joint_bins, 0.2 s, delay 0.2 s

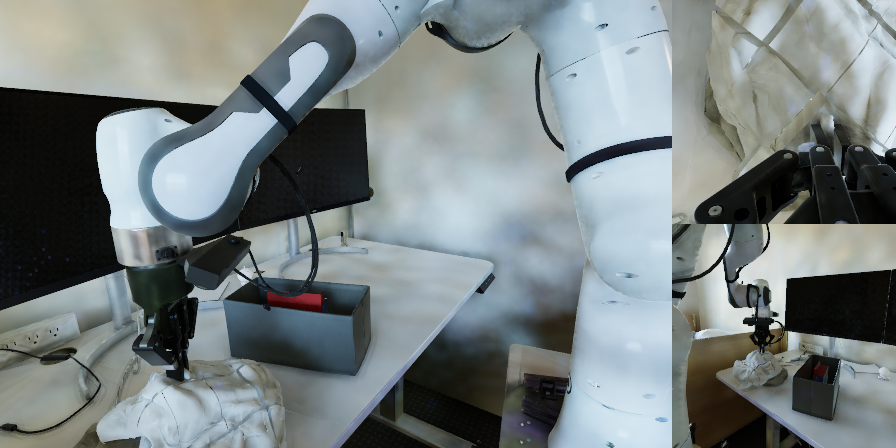R joints -11 18 35 -118 -14 133 9, 539 221 148, 0 -1 -100, -41 91 -1, 10. Camera 133 511 458, 44 -86 -24, -89 -45 -4

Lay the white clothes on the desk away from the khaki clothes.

123 114 126 136 139 109 115 0
